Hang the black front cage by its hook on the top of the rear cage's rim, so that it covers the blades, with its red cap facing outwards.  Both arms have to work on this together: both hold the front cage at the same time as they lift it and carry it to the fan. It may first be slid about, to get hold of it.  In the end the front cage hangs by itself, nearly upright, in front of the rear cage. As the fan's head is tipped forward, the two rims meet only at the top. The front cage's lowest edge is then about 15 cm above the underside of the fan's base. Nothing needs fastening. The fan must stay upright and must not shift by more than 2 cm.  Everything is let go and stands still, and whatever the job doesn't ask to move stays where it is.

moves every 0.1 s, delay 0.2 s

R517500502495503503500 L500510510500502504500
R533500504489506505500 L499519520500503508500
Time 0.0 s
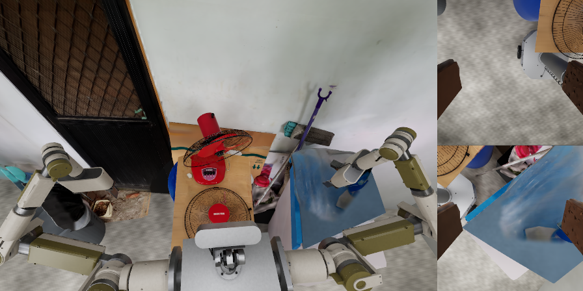C550 R622687361497595530571481568084 L385686338501600502600498509085

R553486510487513509500 L498531534499506513500
R566471516487518511500 L496540546499508516500
R565457516491521513500 L497544548500509517500
R559449514495523514500 L498544546500509517500
R560450504496524518500 L497545546501509517500
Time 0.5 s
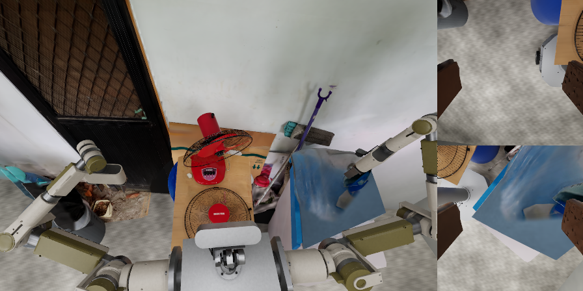C550 R647679366488599512586504552084 L383701355482598503598518501085

R562453497497525521500 L498548544501510517500
R562473487497523524500 L499550541502511517500
R563491478496522527500 L502552541503512517500
R560517472495520528500 L503552537504513516500
R555535468495518528500 L503552535505514517500
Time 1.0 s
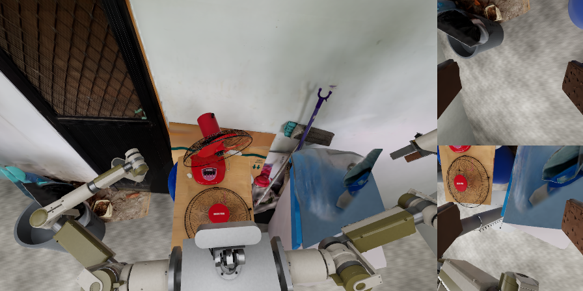C550 R685660363453587514588547505084 L380730382450586514584551484085

R545548465495515526500 L504549529506514516500
R537556464495514524500 L507547524506514515500
R529561461494514523500 L507543518507514514500
R521563459492514524500 L510541512507514513500
R510566456491514525500 L510538506508514513500
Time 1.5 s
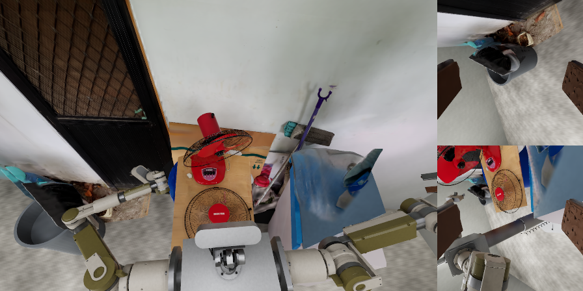C550 R707683346425562523558578478084 L382753397435567536561574473085

R501564455491514526500 L511535502508515512500
R488560458489514527500 L511532495508516512500
R477555460488514529500 L511531489508517512500
R463538473489511531500 L511529482507518512500
R455526483487509531500 L511527478506519512500
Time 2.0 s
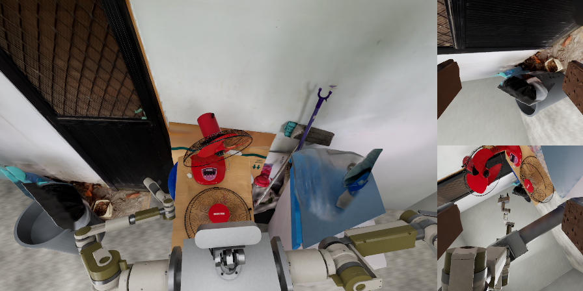C550 R707720320410523538501586449084 L389772400439540568530591473085

R443503502488504530500 L511525473505522512500
R435485515489499529500 L513525469503524512500
R433470523492494522500 L511526466501524512500
R433461526494492517500 L512525464500524512500
R435458527497492509500 L510527462497524512500
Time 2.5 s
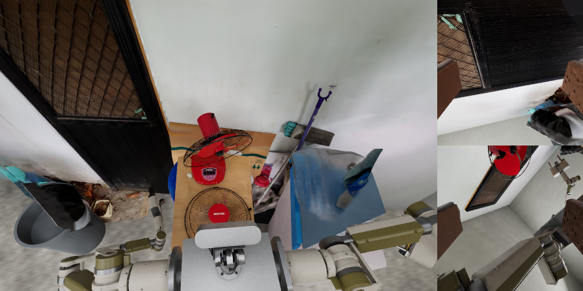C550 R679723319410487541460560431084 L397784388465524590501597475085

R433458528499493505500 L510527461496525512500
R437464536499498500500 L509526462496525512500
R438471544499502496500 L507527462495525512500
R453481558499508496500 L507525464495524512500
R466488570498513497500 L506526463495524513500
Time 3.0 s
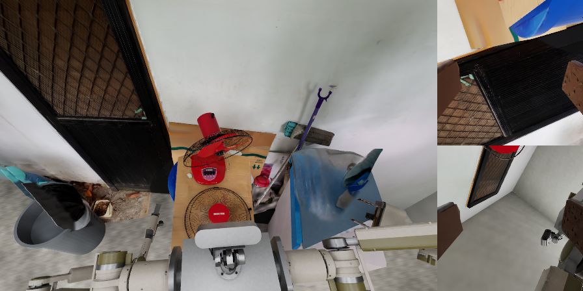C550 R639706338408482535461547421084 L406800366510528595466591477085

R480497576495515499500 L506522469496521511500
R489505578493516501500 L505517476497516509500
R491513577490515503500 L504512482498512506500
R492519575488514505500 L502508487499509504500
R487528571486512504500 L502503495500505503500
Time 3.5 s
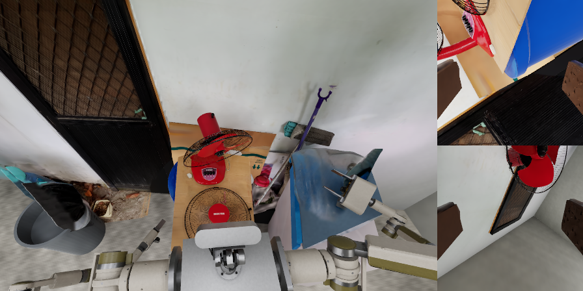C550 R628709379422493562441538429084 L409812349537540584444582486085

R480535567484509504500
R472542559483507504500 L501499501
R464546551483505504500
R457552540481504502500 L501498501
R449554532481502501500
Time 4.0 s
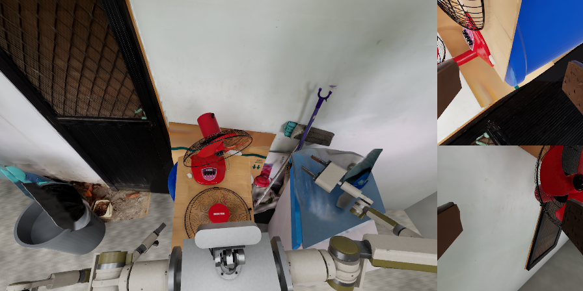C550 R618728410434509574427514433084 L410813347539542582441580487085

R444553520481500501500
R441553510482499501500
R438553500482499500500
R436551491481498499500
R436547480481497499500
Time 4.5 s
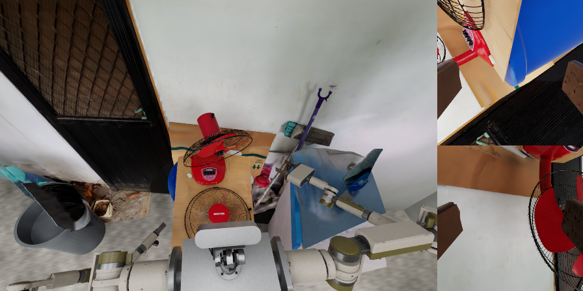C550 R591758422437535569424490435084 L410813348539542582441580488085

R438543473482497499500
R443541463481497499500
R447541454479498499500
R458541444475500499500
R470541438473501499500
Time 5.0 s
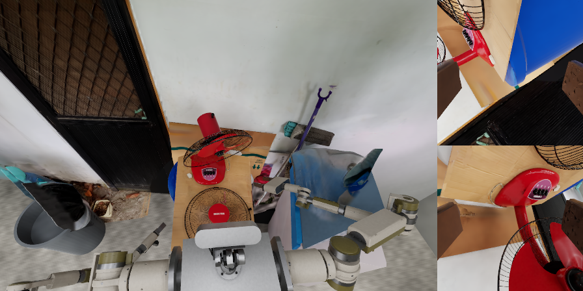C550 R558787404436562546426467441084 L410813348539542582441580488085

R488541438470502501500
R504543440467504501500
R508538447466506504500
R508531453467507507500
R504519467474507508500
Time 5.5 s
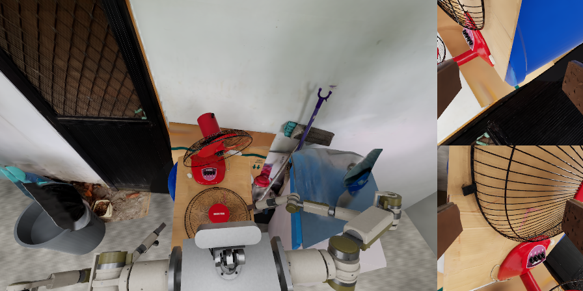C550 R552807374437577510424443469084 L410813348539542582441580488085

R499509480481506508500
R497504488486505507500
R497501495490504506500
R498500498495502503500
hold
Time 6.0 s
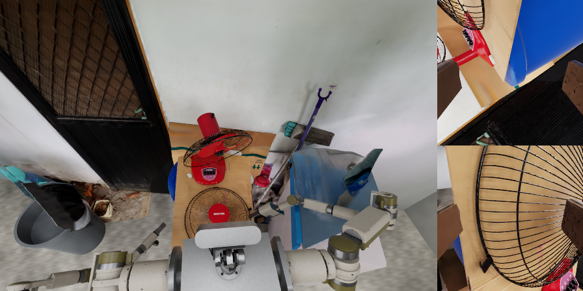C550 R553815359427567487432426505084 L410813348539542582441580488085

hold
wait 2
R497504503 L500501501
R493509504500500501500 L500501502
R485514505500500503500 L500501502
R480518507501500503500 L500502503
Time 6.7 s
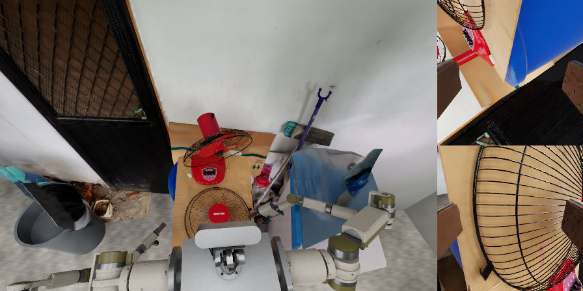C550 R551817360426566486433426505084 L410813348539541582441580488085

R474510504501499504500 L500503503
R470501501501499504500 L500503503
R469497502502499504500 L500502503
R470497501502499504500 L500501502
R469497500501499504500
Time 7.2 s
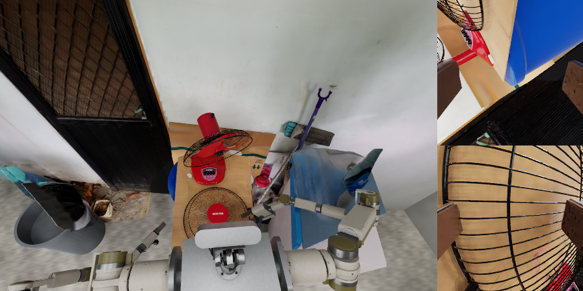C550 R540822362422562487438422504084 L409814349539542582441580488085

R469496500502499504500
R470496501502500504500
R468497500502499504500
R474497500502499504500
R478497500501500503500
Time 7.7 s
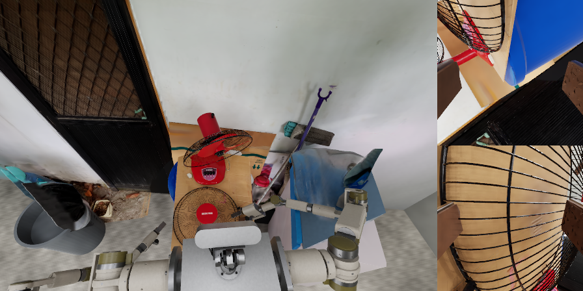C550 R523820363418556488444417500084 L409814349539541582441580488085

R484498500
R488498500501499502500
R494500500
hold
R510496500501502501500
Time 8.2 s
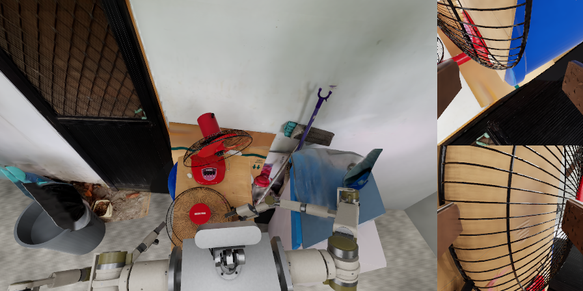C550 R514819363416552488448415498084 L409814350539541582441580488085

R520492501502503501500
R521490518505498502500
R519488537508494503500
R509487547509493504500
R503491552510492504500
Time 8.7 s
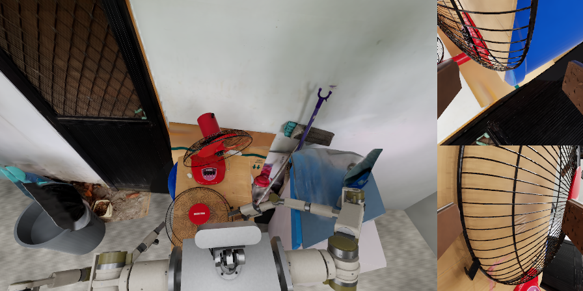C550 R521816367414550490451413492084 L409814350539541582441580488085

R494497552510495505500
R485501550511498508500
R486505538508501507500
R486505526505502506500
R491503511503501503500
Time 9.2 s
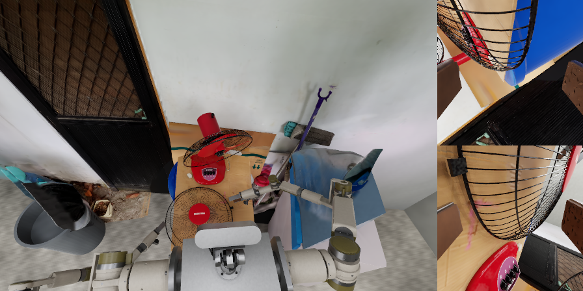C550 R518814395409541492462412471084 L409814350539541582441580488085

R498502503
hold
hold
hold
hold
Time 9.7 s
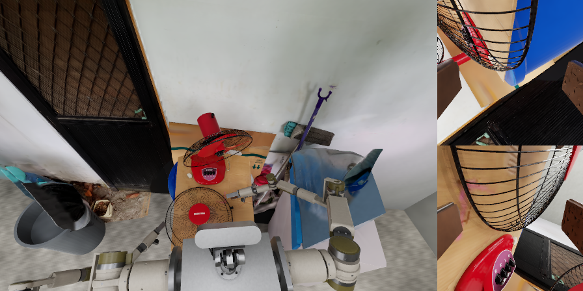C550 R516814397408539493465412469084 L409814350539541582441580488085

hold
R498502500 L504499504
R497505501500501501500 L508498507
R496508501500502501500 L515500510
R494510500500502500500 L519504513
R494508500500502500500 L518506510
R496506500 L516508506
R498503500 L512508503
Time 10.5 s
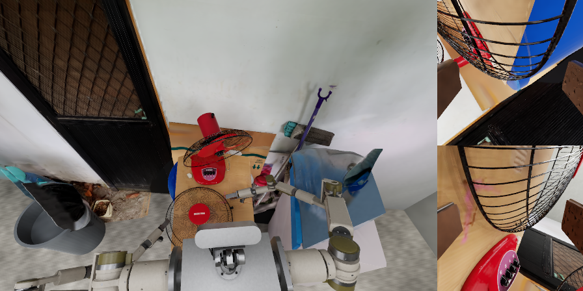C550 R514818398408538496465411470084 L416816355539542582441580488085

L509506502
L504503501
hold
hold
hold
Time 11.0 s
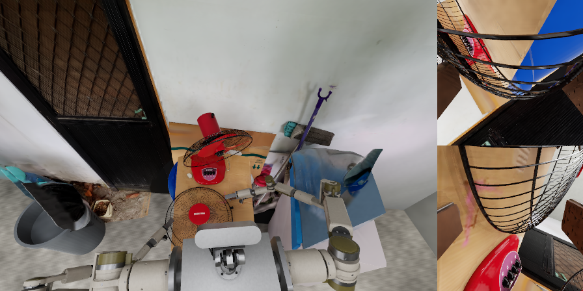C550 R513819398408538496465411470084 L420818356539541582441580488085

L499501499500500500495
L498503499500500500495
L497504500500500500491
L497504500500500500495
L497503500500500500491
L498503499500500500495
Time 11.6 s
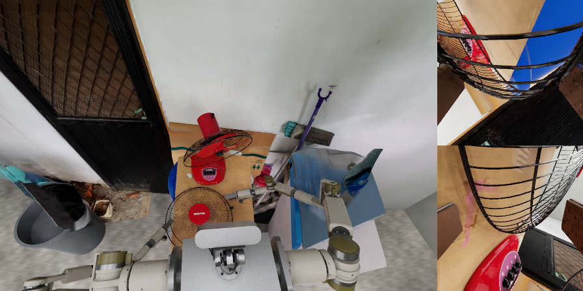C550 R513819398408538496465411470084 L419819356539541582441580488079

L498503499500500499491
L499502500499500498491
L500502500499500499491
L499501500500500501491
L499501500500500501491
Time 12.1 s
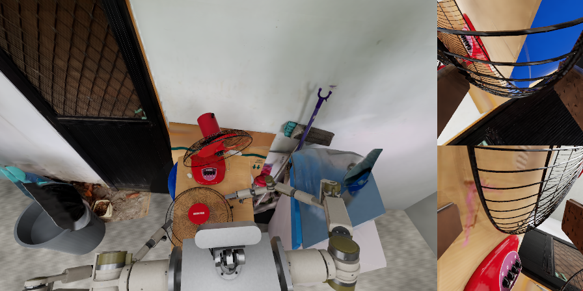C550 R513819398408538496465411470084 L418820356540540582443582488070

L499501500500500500491
L500501500500500500491
L500501499500500501491
L499501499500500501491
L499501500500500501491
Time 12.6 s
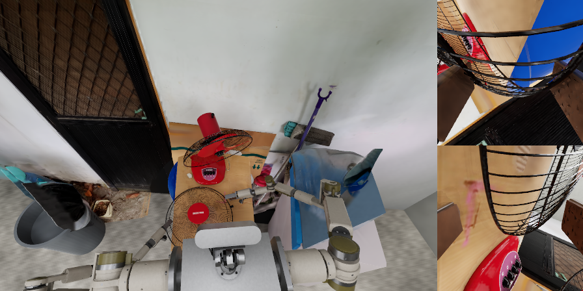C550 R513819398408538496465411470084 L418820356540540582443582488063

L499501500500500501505
hold
hold
R499501499
R498501499500501499500
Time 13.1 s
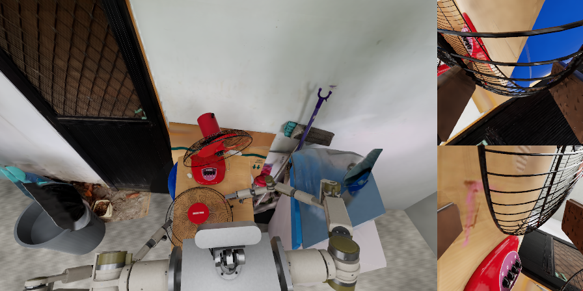C550 R513819398408538496465411470084 L419820356540540582443581488061

R497500499499501498500
R497499498499500497500
R493500497500500497500
R490500496499500497500
R489500494
R488499493
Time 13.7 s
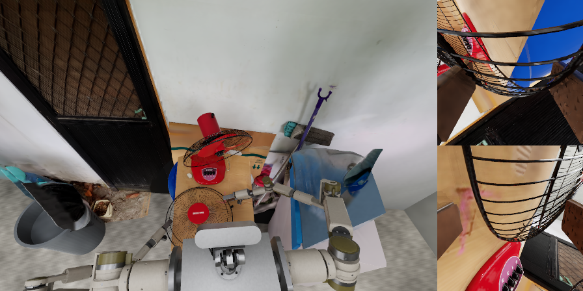C550 R510820396410543496460413472084 L418820356540540582443581488061

R490499494
R493500496
R497500498
hold
hold
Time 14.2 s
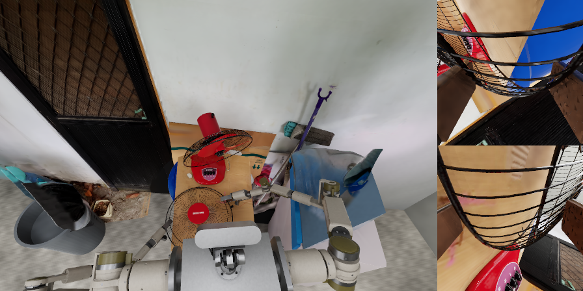C550 R506819394410543496459413472084 L418820356540540582443581488061

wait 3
R500501500500500500495
R500502500500500500495
R501502500500500500491
R501502500500500500491
R500502500500500500491
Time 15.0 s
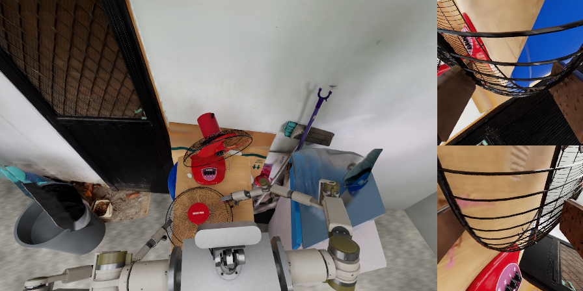C550 R506820394410543496459413472078 L418820356540540582443581488061

R500502500500500500491
R501502500500499500491
R501502500501499500491
R500501500500500500491
R500501500500500500491
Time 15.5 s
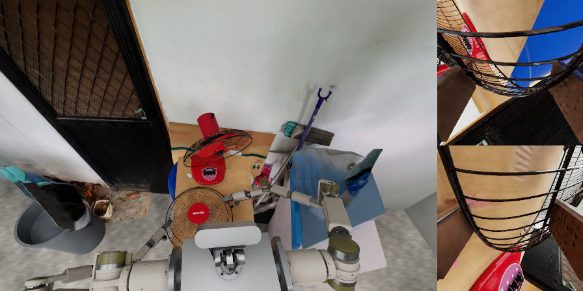C550 R507821395410544496459413471060 L418820356540540582443581488061

R500500500500500500491
R500500500500500500491
R500500500501500500491
R500500500501500500491
R500500499500500500491
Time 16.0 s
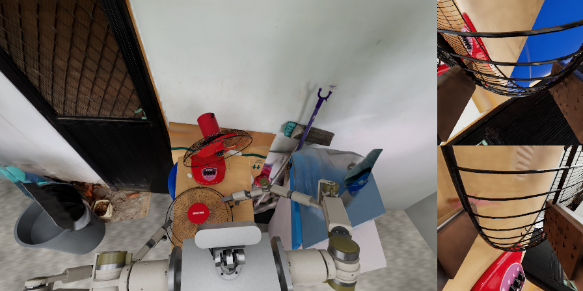C550 R507821395410544497459413472053 L418820356540540582443581488061

R500500499500500500495
R500500500501500500495
R499500500500500500495
R500500500500500500505
hold
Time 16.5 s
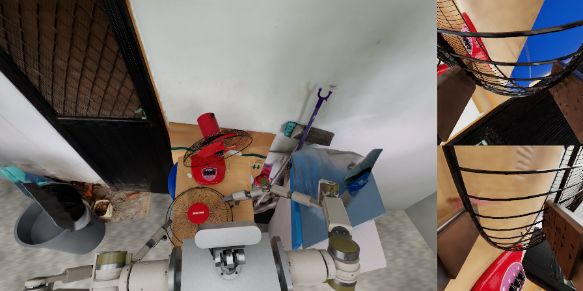C550 R507821395410544497459413472051 L418820356540540582443581487061

hold
R501494499 L501495498
R502488498 L502490497
R505481497502499500500 L505483496502500501500
R507475497503500500500 L507477496504500501500
R511468498506500501500 L510472494506500501500
R513462499508499502500 L512468494508499502500
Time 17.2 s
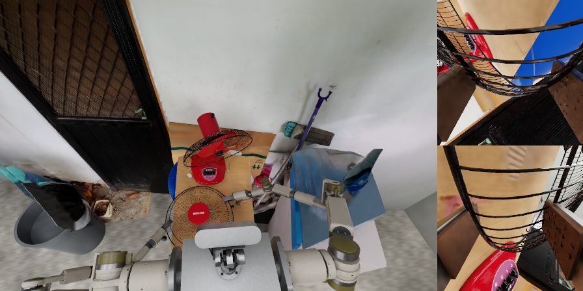C550 R508814393410544498459414469051 L420814355539539583442580489061

R516459500512499503500 L514468493512499503500
R516456499516499504500 L516468492516499503500
R517455497517499504500 L520469492517498503500
R520455498517499503500 L521470493517498503500
R521456499517499504500 L522471495517498503500
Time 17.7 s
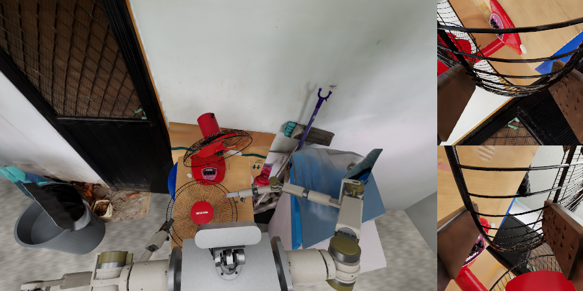C550 R515791392407537505466423446051 L427796352535519592436576508061

R521458500517499504500 L522472496517498503500
R522458500516499504500 L524472497518499503500
R522459501516498504500 L523472499517498503500
R523459502516499504500 L524473501517498503500
R523459502517499504500 L524474502518498503500
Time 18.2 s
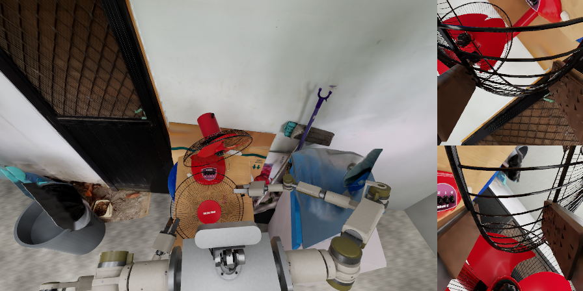C550 R526769391404527512474443422050 L439780350531490595430565530061

R523461502517499504500 L524475504518498504500
R523464503516499503500 L523476505517498504500
R525462505516499503500 L524473509518498504500
R527459508516499504500 L526471512518498504500
R527460511516499504500 L527471515518498504500
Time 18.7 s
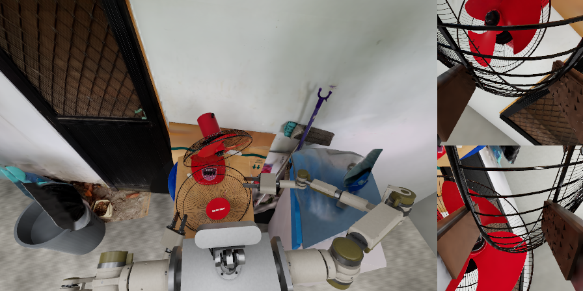C550 R538748392402515516480471406050 L451766353530462587424546546061

R526461512516499504500 L526472518518498503500
R524463515516499504500 L524473522518498503500
R521467517516499504500 L521476524517498504500
R518471519516498504500 L517479527518498504500
R515474520516498504500 L514481529518498504500
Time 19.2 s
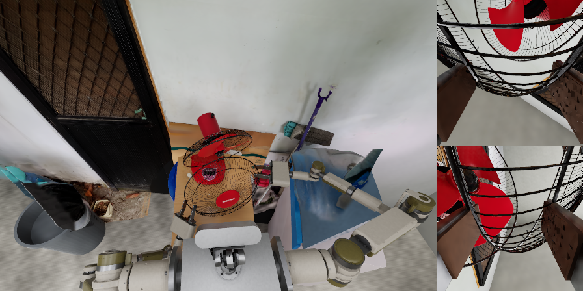C550 R549729398401503515485499401050 L462753362530439573420525554061

R510478524516499504500 L510485533517499504500
R506481528515499504500 L506487537517498504500
R500487531510499503500 L501490538512498503500
R495491534505499501500 L497492536507499502500
R493494526503499501500 L495496528504500501500
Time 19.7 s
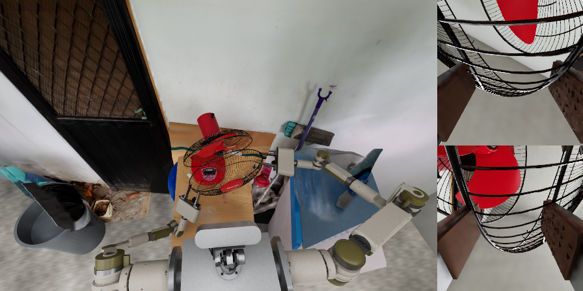C550 R555717412401491511487530406049 L467745382534421551417500556061

R494496519 L495498520503500501500
R496499509 L498499510
R499499502 L500499502
hold
R500499500499500500505
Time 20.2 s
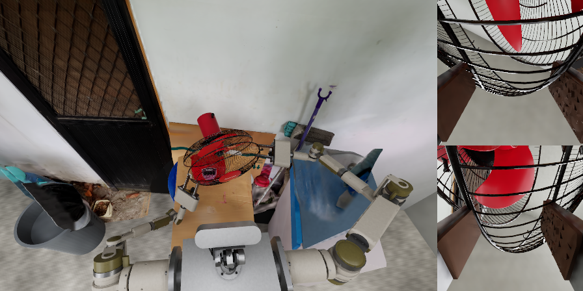C550 R553715420401490509488534407049 L464743391535419548417497555061

hold
hold
hold
R498500504 L499500503
R497500507 L498501507499500499500
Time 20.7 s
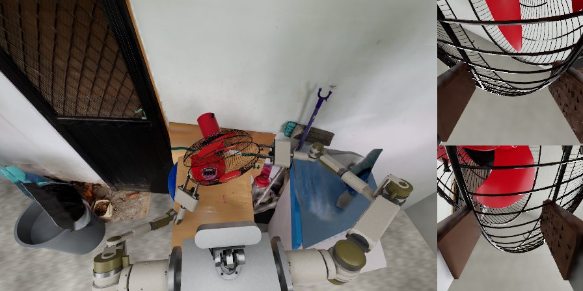C550 R553715421401490509488534407048 L464743391535419548417497555061

R495501512499500500500 L497501511
R494500516498500499500 L495500513499499499500
R493500517 L494500515
R492500517 L495501515499500500500
R494501514499499500500 L495501513
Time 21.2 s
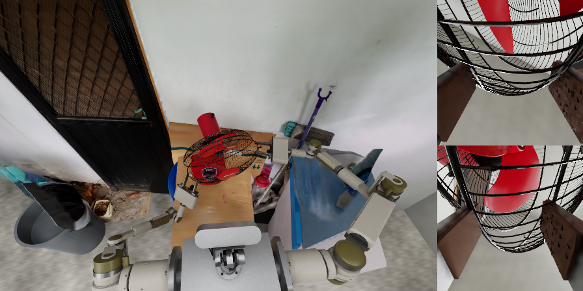C550 R550715427401491510488531406048 L462744397534420549416499555061

R495501512 L495501511
R496500509 L497501509
R497500506 L498500506
R499500503 L499500503
hold
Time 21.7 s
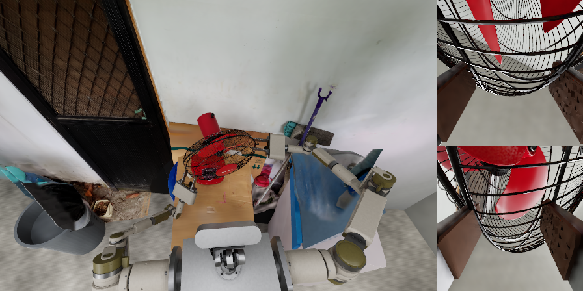C550 R548716433401491509489531406048 L460744402534420550416498554061

R499503500 L501503500
R500506500 L501506499
R500507500 L500507499
R500507500 L500507500
R500506499 L501507499
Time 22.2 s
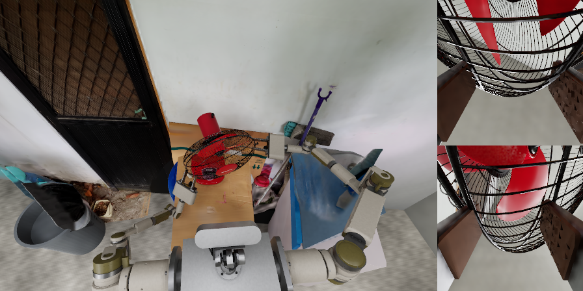C550 R547717433401491509489532406048 L459746403534420550416498554061

R500507498 L501506498
R501506498 L501505498
R501504498 L501504498
L501502499
hold
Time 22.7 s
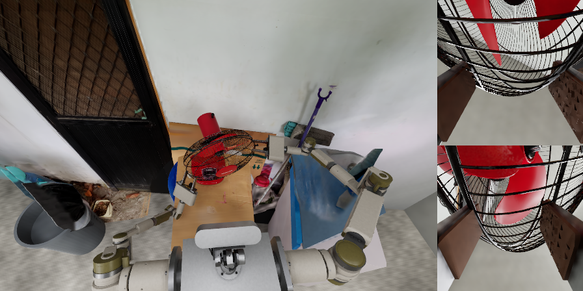C550 R548719433401490509488531406048 L459748402533420549416499555061

hold
hold
R500501500500500500514 L501500500500500500519
R500501500500500500514 L501500500500500500519
R500501500499500500505 L500501500500500500508
hold
